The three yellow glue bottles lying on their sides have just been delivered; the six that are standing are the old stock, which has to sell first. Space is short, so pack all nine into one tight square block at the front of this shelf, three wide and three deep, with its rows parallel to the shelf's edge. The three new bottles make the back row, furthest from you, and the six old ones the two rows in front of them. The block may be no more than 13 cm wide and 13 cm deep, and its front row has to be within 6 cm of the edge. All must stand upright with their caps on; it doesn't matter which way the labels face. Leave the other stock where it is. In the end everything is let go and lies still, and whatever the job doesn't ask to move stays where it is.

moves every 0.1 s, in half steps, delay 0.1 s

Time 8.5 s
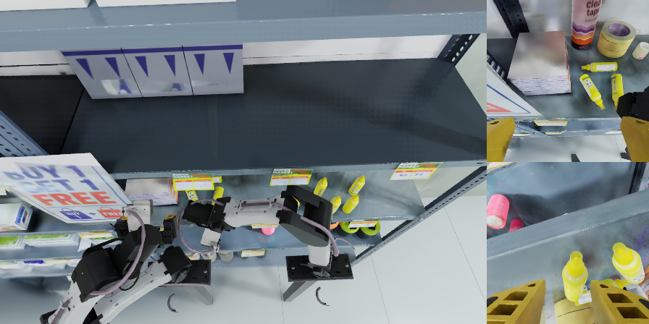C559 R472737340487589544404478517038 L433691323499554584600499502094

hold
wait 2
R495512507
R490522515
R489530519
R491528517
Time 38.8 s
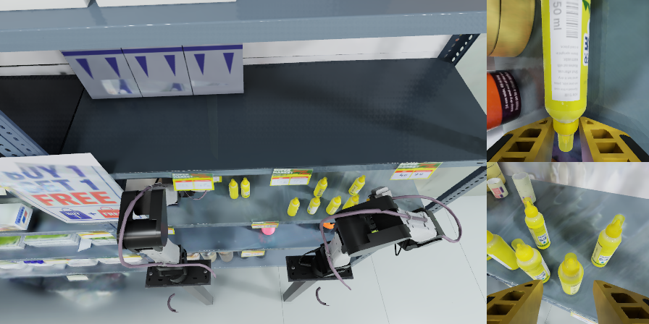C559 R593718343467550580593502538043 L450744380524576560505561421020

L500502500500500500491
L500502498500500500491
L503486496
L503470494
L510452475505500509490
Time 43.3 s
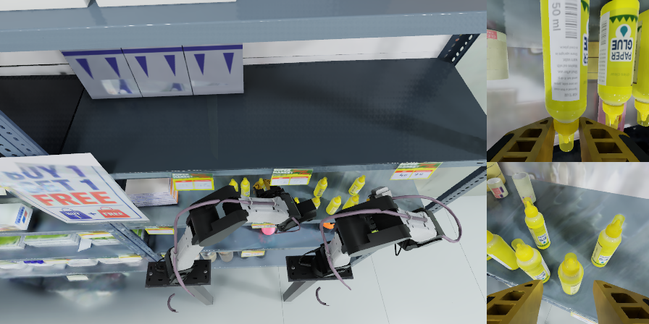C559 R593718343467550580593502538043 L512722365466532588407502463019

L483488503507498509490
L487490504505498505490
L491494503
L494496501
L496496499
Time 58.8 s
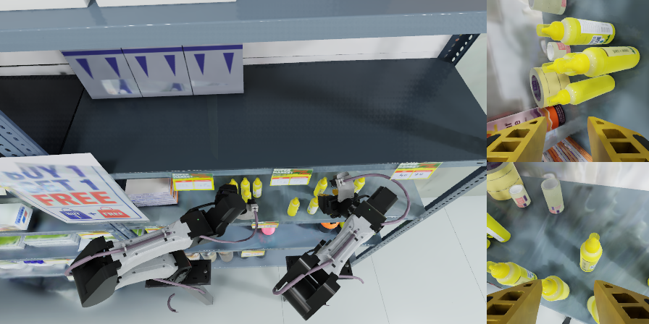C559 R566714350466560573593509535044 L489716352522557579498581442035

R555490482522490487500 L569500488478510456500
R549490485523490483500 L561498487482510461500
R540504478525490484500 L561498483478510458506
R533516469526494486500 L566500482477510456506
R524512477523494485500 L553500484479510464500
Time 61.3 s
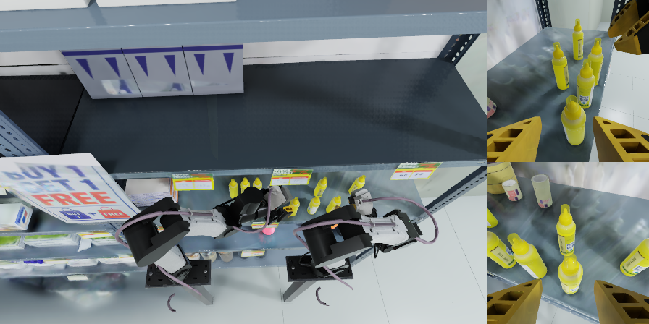C559 R578718342467550580593501538044 L534717345585534539540504408045

L490518484492506499500
L490518486494506501500
L488520486493506503500
L488520488496504501500
L491516491
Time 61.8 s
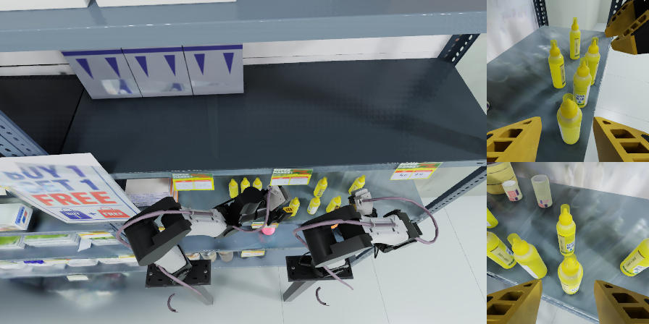C559 R578718342467550580593502538044 L534718344586535537539501408045

L495508493
L498504498
hold
hold
hold
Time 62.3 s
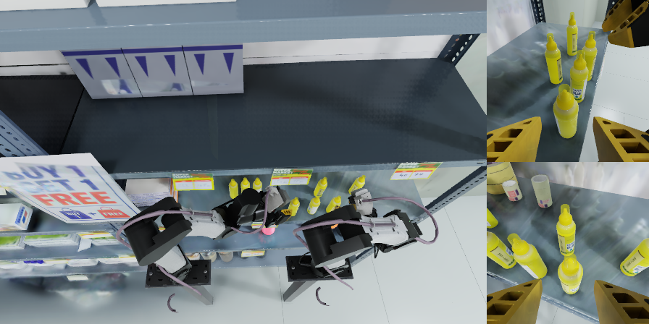C559 R578718342467550580593502538044 L534719343587535535538500407045

L515506508
L526510514
L534508517
L539488520
L540476518505500495500
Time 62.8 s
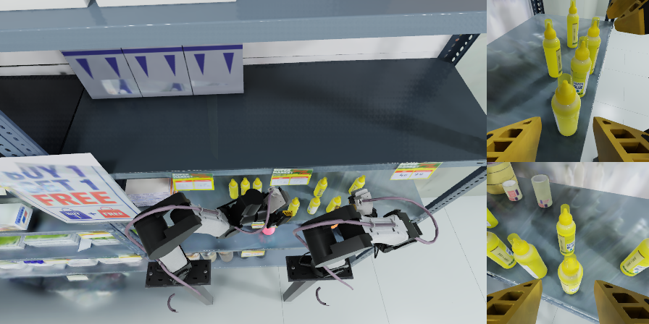C559 R578718342467550580593502538044 L535724344586538535538499407045

L536480516505500495500
L532482513503500494500
L530484513
L533482511505500495500
L533480511505500495500
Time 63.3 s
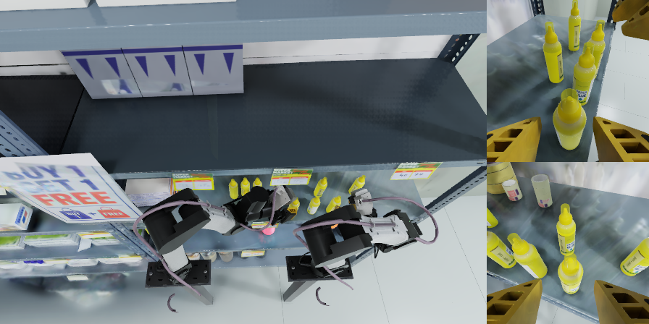C559 R578718342467550580593502538044 L539725347586538535538498408045

L525480510505500497500
L519478507505500497500
L517478507505500497500
L517480505
L517480505
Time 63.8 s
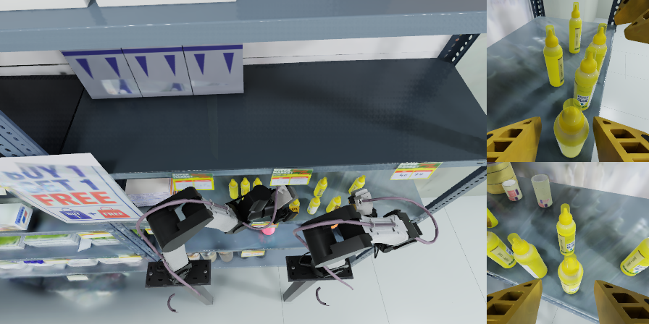C559 R578718342467550580593502538044 L541725348586537535538498408045

L512484504
L506494499
L505498497
L505498497
hold
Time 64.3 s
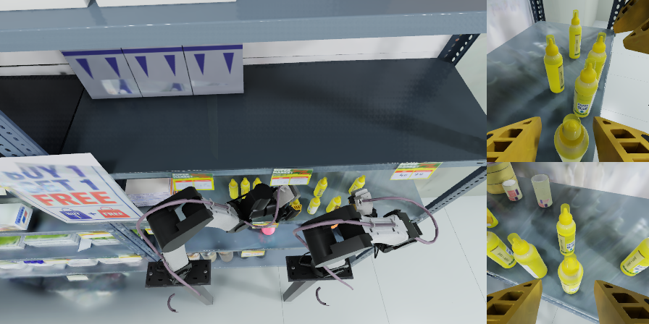C559 R578718342467550580593502538044 L542723348586536535538499407045

hold
hold
hold
L500500500500500500465
L500500500500500500465
L500500500500500500483
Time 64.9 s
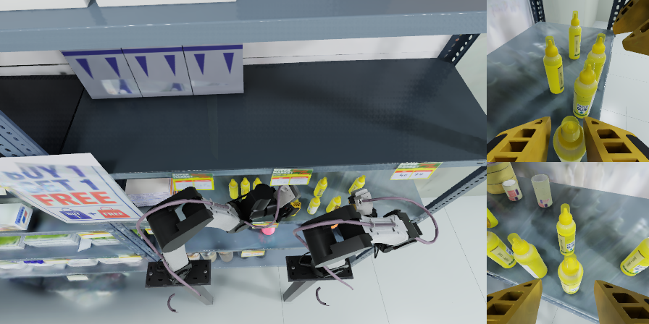C559 R578718342467550580593502538044 L542722348586536535538499408024

L500500500500500500491
L500500500500500500491
L500500500500500500491
L500484500
L500468500
L483448503503504494490
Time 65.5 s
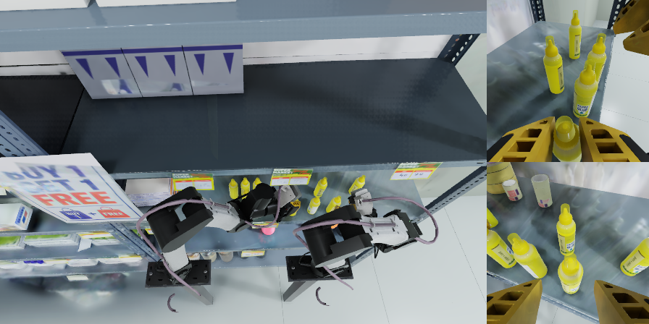C559 R578718342467550580593502538044 L543723349586537535538499408020

L468428509506510489490
L446408512511518481490
L425404517512524478490
L411432500511526479490
L408466482506530485490
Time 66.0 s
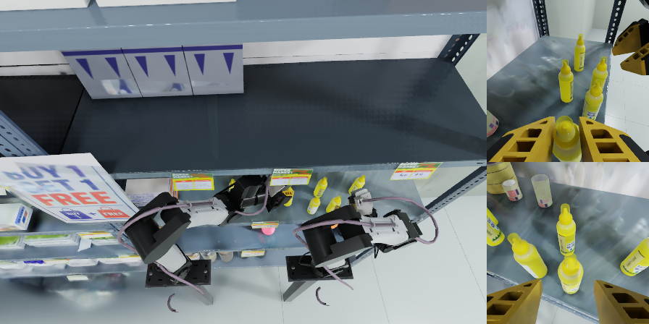C559 R578718342467550580593502538044 L534709353590530533534500406020

L420492469504528490490
L423496460501526492490
L421498449499522494490
L421498447499518494490
L423504446499512496490
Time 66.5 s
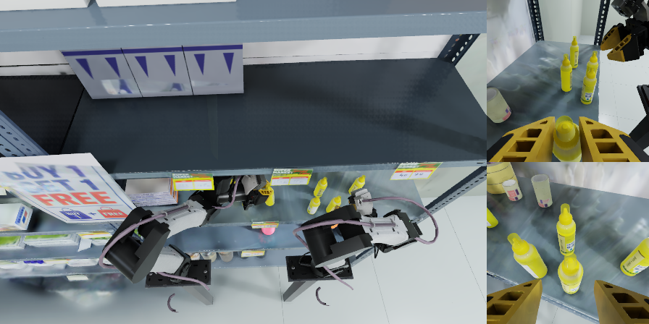C559 R578718342467550580593502538044 L518707351594526524525498403020

L424514444498508498490
L425520446496506499490
L422526466498500502490
L420532479502494502490
L423534488503492505490
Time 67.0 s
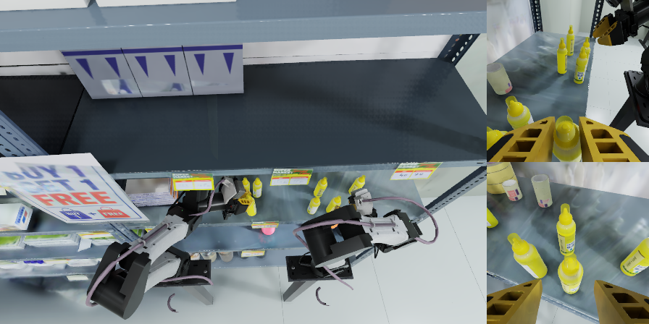C559 R578718342467550580593502538044 L502711345593528525528493404020

L437532502505492507490
L453524517509494507490
L464522523509494509490
L470518522507494509490
L479504517507496505490
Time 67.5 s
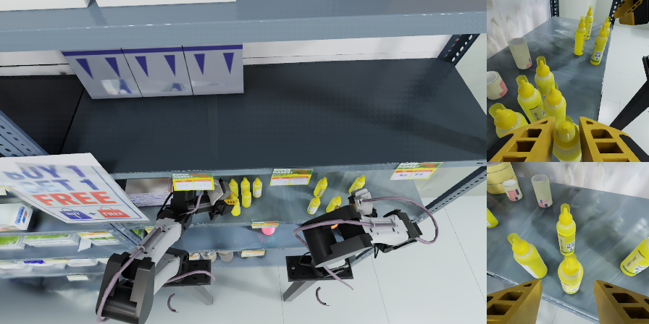C559 R578718342467550580593502538044 L490718348588535533537495407020

L491500519510498502490
L499500520508500499490
L501504518
L502506514
L502504514
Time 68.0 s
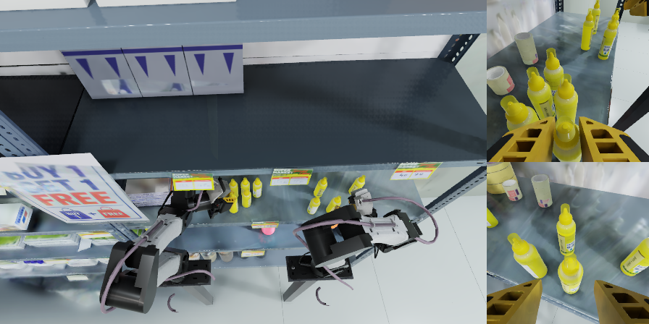C559 R578718342467550580593502538044 L489720351586536535538497408020

L502504512
L502504512
L501498508
L501496504
L502490502
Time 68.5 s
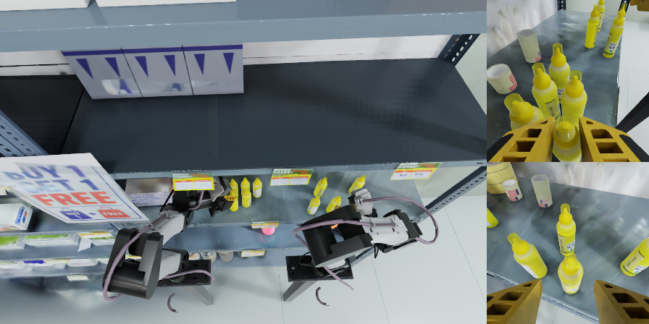C559 R578718342467550580593502538044 L489723354586537535539498408020

L500492502
L500490502
L502490500
L502490500
L500492500
L500494500
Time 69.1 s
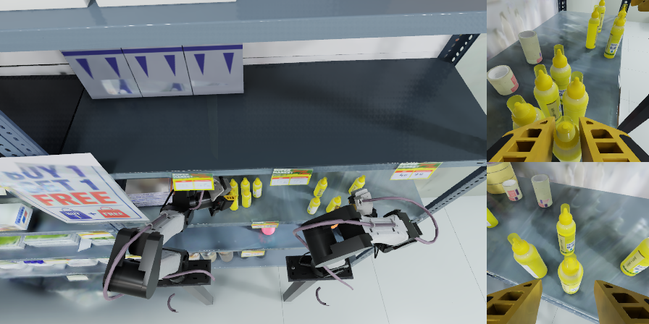C559 R578718342467550580593502538044 L489722354586536536539499408020

L502494498
L502494498
hold
hold
hold
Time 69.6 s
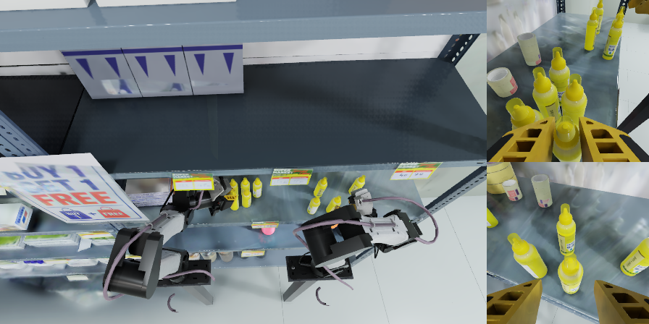C559 R578718342467550580593502538044 L490722354587535535538499408020

hold
hold
hold
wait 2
R496508514 L500504502
R492514523 L501504504500500502490
